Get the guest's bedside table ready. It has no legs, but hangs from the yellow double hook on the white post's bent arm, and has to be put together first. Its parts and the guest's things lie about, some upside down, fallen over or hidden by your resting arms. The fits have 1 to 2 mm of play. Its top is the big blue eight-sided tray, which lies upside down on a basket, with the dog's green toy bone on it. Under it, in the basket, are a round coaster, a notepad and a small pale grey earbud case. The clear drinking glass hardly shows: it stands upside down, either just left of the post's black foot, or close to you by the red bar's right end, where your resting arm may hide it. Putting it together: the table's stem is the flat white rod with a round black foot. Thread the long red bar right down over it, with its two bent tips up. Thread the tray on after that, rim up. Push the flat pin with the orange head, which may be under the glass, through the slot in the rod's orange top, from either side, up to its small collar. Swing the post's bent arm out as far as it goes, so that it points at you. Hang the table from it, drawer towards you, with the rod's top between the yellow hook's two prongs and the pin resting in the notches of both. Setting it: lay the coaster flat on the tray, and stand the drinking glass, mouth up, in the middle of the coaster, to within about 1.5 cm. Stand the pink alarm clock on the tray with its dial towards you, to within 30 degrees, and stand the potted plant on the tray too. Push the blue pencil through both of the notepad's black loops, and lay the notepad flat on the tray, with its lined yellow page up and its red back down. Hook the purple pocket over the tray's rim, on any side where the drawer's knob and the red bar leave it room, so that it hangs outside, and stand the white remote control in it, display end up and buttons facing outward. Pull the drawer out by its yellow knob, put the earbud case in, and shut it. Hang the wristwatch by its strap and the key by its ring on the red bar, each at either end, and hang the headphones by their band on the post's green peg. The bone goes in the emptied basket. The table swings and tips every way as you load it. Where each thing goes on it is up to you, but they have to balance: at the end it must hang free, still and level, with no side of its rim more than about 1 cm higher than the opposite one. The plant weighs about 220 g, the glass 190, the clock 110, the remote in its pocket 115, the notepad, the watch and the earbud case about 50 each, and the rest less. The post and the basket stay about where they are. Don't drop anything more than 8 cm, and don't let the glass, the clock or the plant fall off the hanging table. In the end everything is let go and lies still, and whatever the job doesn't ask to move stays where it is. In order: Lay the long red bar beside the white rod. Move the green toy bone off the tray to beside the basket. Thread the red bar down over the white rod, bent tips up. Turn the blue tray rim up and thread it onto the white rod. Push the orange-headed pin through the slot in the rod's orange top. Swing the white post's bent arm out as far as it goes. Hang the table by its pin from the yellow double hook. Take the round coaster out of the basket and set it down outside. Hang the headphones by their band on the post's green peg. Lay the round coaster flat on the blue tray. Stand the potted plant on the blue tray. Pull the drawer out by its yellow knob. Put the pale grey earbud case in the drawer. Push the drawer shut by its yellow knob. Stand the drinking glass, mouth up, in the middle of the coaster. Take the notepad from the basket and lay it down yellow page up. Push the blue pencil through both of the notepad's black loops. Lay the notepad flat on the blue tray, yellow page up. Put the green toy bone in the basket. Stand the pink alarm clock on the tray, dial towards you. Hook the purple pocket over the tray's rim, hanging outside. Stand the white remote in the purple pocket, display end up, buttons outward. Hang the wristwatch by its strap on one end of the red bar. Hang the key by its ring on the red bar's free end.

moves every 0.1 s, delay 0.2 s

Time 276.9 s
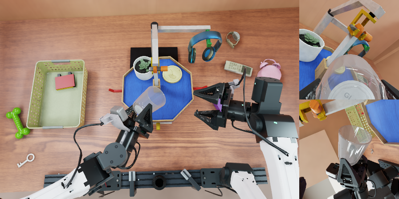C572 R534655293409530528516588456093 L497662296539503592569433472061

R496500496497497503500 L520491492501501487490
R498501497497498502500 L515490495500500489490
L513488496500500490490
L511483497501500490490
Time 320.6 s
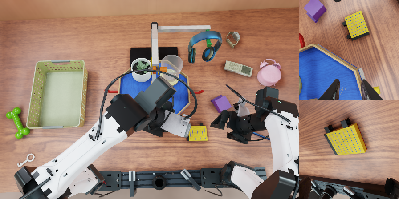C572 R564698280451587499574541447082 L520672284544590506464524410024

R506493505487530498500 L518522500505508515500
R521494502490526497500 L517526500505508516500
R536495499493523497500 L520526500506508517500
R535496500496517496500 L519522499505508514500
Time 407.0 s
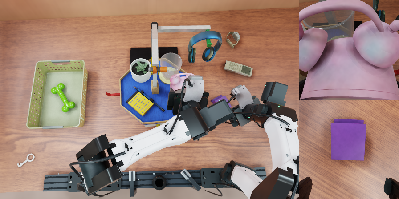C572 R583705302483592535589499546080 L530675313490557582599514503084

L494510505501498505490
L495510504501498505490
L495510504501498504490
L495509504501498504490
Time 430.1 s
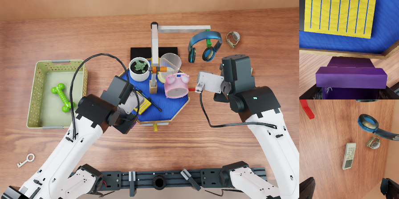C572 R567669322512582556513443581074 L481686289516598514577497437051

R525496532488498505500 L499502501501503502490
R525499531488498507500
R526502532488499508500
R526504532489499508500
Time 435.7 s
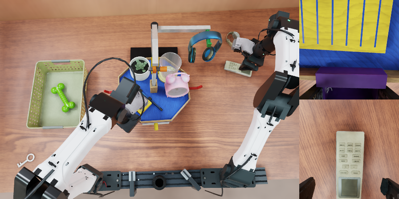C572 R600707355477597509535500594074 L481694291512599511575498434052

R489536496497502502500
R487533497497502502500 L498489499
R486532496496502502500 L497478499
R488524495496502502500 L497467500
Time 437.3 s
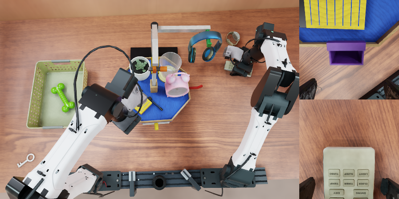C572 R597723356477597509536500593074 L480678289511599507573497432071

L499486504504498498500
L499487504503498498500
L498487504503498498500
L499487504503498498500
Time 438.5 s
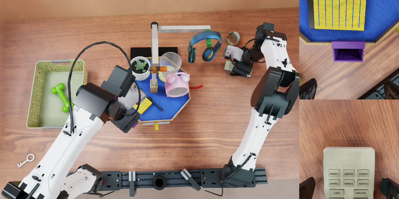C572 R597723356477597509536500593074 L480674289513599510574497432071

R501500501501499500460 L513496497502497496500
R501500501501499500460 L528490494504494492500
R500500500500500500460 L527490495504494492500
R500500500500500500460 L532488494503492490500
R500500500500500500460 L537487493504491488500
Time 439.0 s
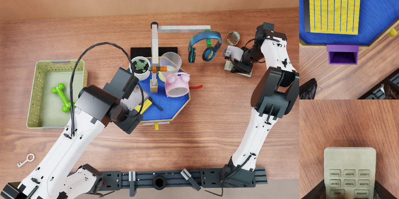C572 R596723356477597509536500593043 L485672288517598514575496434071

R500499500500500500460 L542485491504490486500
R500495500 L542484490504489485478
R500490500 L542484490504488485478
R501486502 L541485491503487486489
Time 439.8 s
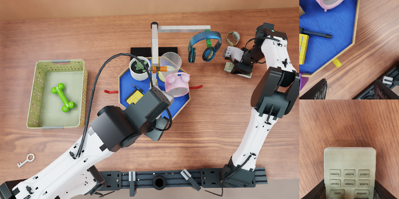C572 R596721354476597505536504593043 L512663282541587527581480444050

R503473510503511500490 L539487495504486488500
R503476509502515500490 L539488496504486489500
R503475510502517500490 L540495500504486490500
R503476509501519500490 L542499504504487490500
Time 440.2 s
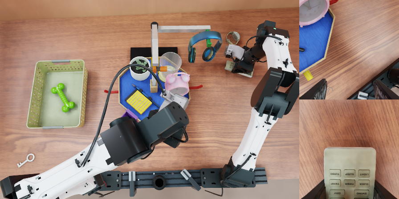C572 R596719354475597505542506591043 L525657279550579536582470451050

R503475509501519500490 L539502505504488491500
R503477509498531501490 L533514511503491495500
R503478509495543502490 L528523517502493498500
R503479509496541502490 L519526515501495501500
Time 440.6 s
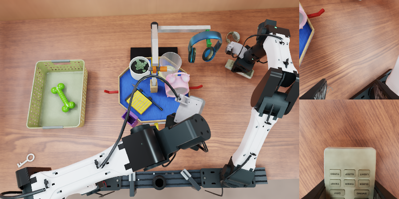C572 R596718354476597505557511581043 L538656280556571544582461458050

R503480509494548503490 L510524508500497503500
R503480509492555503490 L502518505500498504500
R503480509490563504490 L500516503500498504500
R503480509489568504490 L500516503500498504500
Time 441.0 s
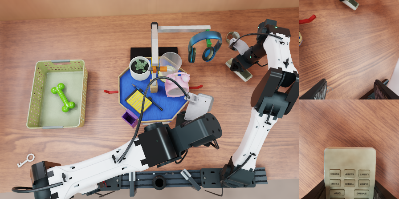C572 R596718354476597504586520547043 L543658282556569546582460459050

R503480509489569505490 L499516503500498504500
R503480509489569505490 L500516503500499504500
R503480509490561504490 L499514502500499503500
R503480508492554503490 L499511501
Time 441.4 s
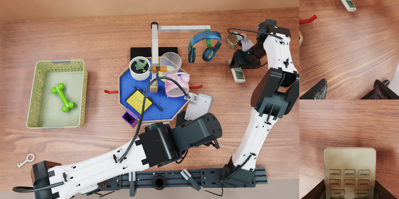C572 R596717354475597504595525483043 L543660283555570546583461460050

R496474498499538506490 L499506501
R488468486505526509490
R487466484506515508490
R485459484509511509490
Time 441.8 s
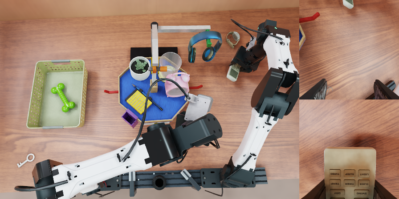C572 R593718351472596505579526444043 L543662283554571547584463460050

R484460483512509510490
R480462474511509513490
R488467483509507510490
R489467484510507510490
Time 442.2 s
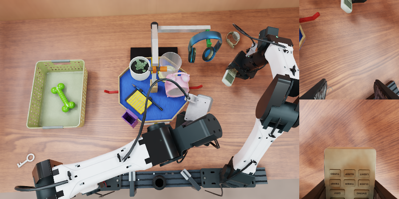C572 R586710343464592514571537440043 L543663283553571547584463460050

R487469481511507511490
R483466472511508513490
R489468483510507510490
R488467484510507510490
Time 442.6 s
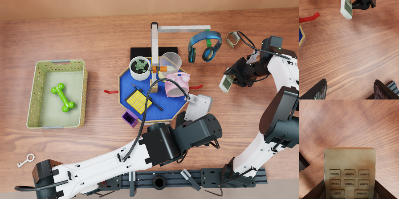C572 R581705335455586522563548439043 L543663283553571547584463460050

R485469481511507511490
R481468472510508513490
R487471483509506510490
R487471483509506511490
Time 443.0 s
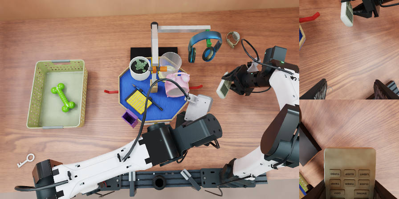C572 R575698326448580531554559440043 L543663283553571547584463460050

R485472480510507512490
R481469472510507514490
R487471482509506511490
R487472482509506512490
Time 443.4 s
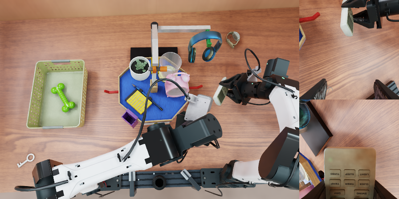C572 R569692319442571539545568442043 L543663283553571547584463460050

R485474479509506512490
R483473475508506513490
R486473481508506512490
R489478485507505511490
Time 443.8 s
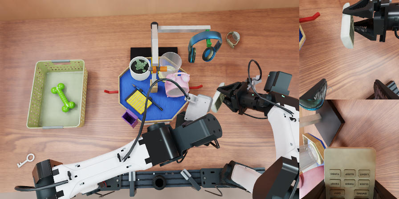C572 R564686311437562547535577446043 L543663283553571547584463460050

R491482487505505509490
R493483489505504508490
R495484492504504507490
R496487493504503506490
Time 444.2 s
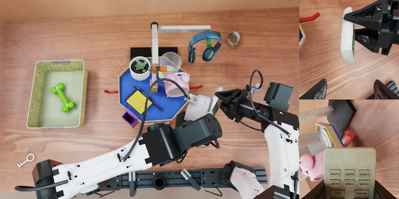C572 R560682306434554552526582449043 L543663283553571547584463460050

R497488494504503505490
R497489494504503504490
R497488494504503504490
R497489494503503504490
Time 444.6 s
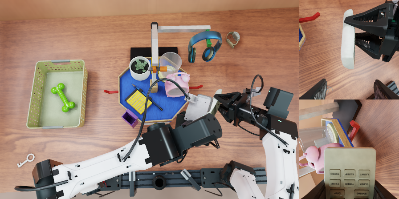C572 R558680304433550554522584450043 L543663283553571547584463460050

R499491497503502503490
R500492499503501502490
R501494500503501502490
R501494501503501501490
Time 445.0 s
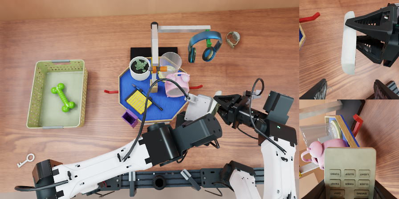C572 R557679302432548556519585451043 L543663283553571547584463460050

R502494501
R502494501
R502495500
R501496500
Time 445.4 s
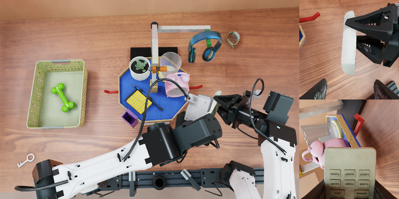C572 R557678302432547557519586452043 L543663283553571547584463460050

hold
hold
hold
hold
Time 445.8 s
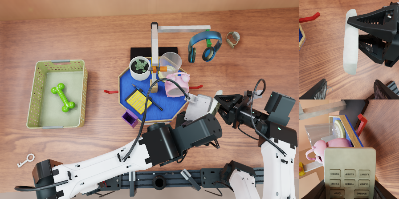C572 R557677302432546558518586453043 L543663283553571547584463460050

L507508506
L512515512501500501500
L510517511
L509518509500501503500
L509512508
L509511508
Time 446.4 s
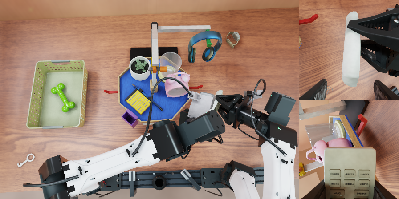C572 R557677302432546558518586453043 L547667287553570547584463462050

L507511506501502502500
L506509505501502502500
L505508504501502502500
L504507504
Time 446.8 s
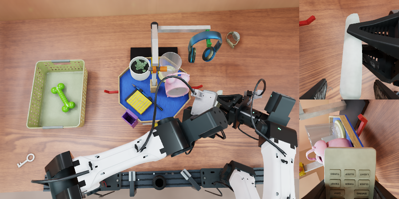C572 R557677302432546558518586453043 L550670290553570548584463462050

L505507504
L505506504
L504505503
L502503501
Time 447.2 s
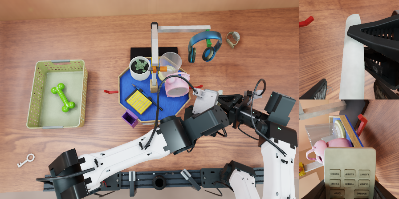C572 R557677302432546558518586453043 L551672291553570548585463461050

hold
hold
hold
L501500500501502501460
L501500500501501501460
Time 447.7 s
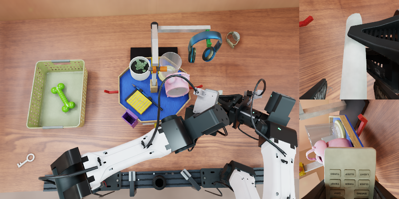C572 R557677302432546558518586453043 L551673291552571548585463461050

L501500500501501501471
L499501501501500501480
L499501501501500501480
L499501501501500501480
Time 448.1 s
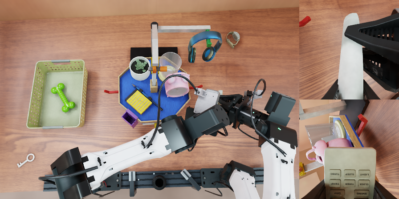C572 R557677302432546558518586453043 L552673291553570547584463460021

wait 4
R500500500500500500524
R500501500500500500524
R500500500500500500520
L500497500
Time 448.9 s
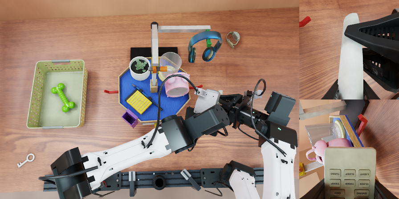C572 R557677302432546558518586453065 L552674291552571547584465459021

L500495499
L500495499
L500496499
L501496499
R508496493 L500496499
R515492487 L500496499
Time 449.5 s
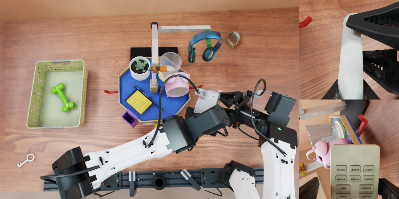C572 R557677302432545558518586453065 L552674292552571548585466459021

R517485488503499499500 L500496499
R516479494508496496500 L500496499
R513481496509495496500 L501496499
R511484497509495495500 L500496499
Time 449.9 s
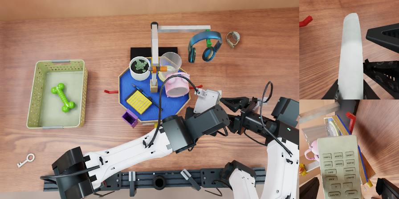C572 R562676296433547557512583445065 L552674292552571548585465460021

R509486498509495495500 L500496500
R508487499508496496500 L500496499
R508488500507497496500 L501496499
R507489499506497497500 L500497500
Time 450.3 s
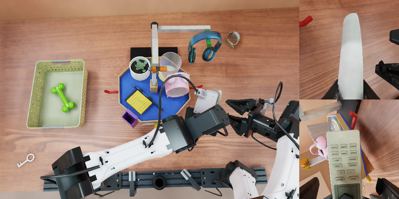C572 R565674294432547557514584448065 L552674292552571548585465460021

R508489499506497497500 L501498500
R507491500506498497500 L501498500
R505492502506498497500
R502492502505498498500
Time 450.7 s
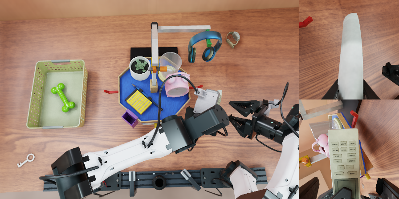C572 R567672293432546557515585449065 L552674292552571548585465460021

R501492503503498499500
R502493503503499499500
R502493503
R501495502
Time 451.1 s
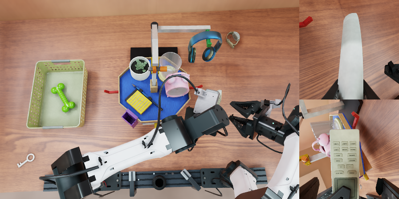C572 R568672293432546558517586451065 L552674292552571548585465460021

R500497501
R500498501
hold
hold
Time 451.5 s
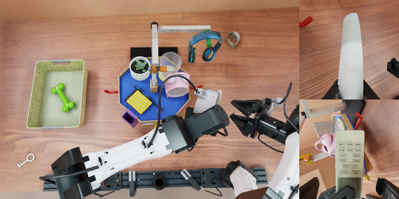C572 R568671293432545558517587453065 L552674292552571548585465460021

hold
hold
R505504511502496494500 L487493497499499504490
R509508523504492488500 L473488495499497507490
R509508521504493488500 L476484497500497505490
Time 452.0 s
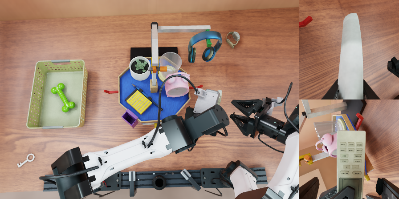C572 R568670294432545558518587454065 L551674291551572547585466460021

R507511518502493488500 L475478499502496504490
R508511519502493486500 L469480499502496507490
R510513523503492484500 L462482499502495509490
R507511515502494487500 L476484503503495505490
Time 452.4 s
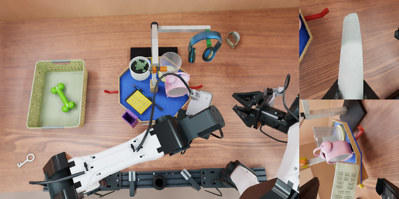C572 R571672302433549556531587461065 L540670287542579545589474462021

R508511515503494486500 L476484503504495505490
R509511519504492485500 L469486501503495509490
R511512524505491483500 L461485499502495511490
R508511516503493486500 L475484503504496506490
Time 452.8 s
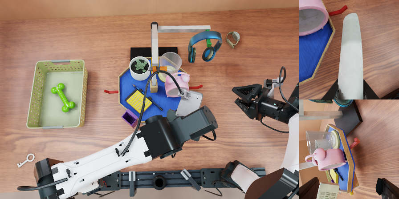C572 R573674307435553554541584466065 L531666286535582546591481464021

R508511516503493486500 L475484503504496505490
R510511520505492484500 L469486501503496509490
R512512525506491482500 L462485499502495512490
R508511516503494486500 L475486503504496507490
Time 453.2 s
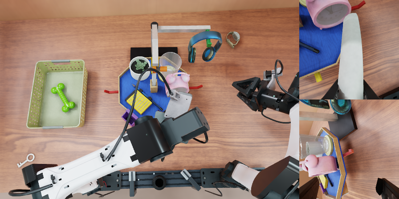C572 R576676313437558552553580473065 L521661284527585546594489466021

R510511519504493484500 L475486503504496506490
R512512525506491482500 L468488501503496510490
R512512525505491483500 L470489501503497509490
R513515527505490480519 L484491505505506509490
